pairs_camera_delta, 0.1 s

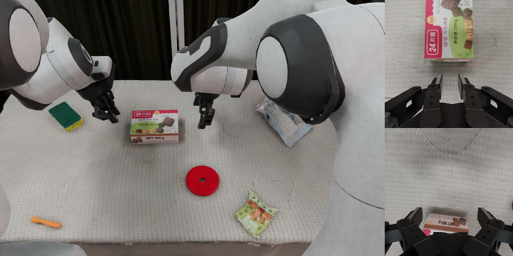R 20 -40 1010, -21 61 76, 14 79 -59, 85. L -236 -41 994, 34 59 73, 3 77 -63, 25. Camera 837, 0 -63 -77

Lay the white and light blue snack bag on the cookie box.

R: position x=+42 y=-1 z=-7 rotation rx=+0.6 ry=-8.5 rz=-12.5 | L: position x=-15 y=-17 z=-24 rotation rx=+0.2 ry=+11.7 rz=-7.8 grip=+1
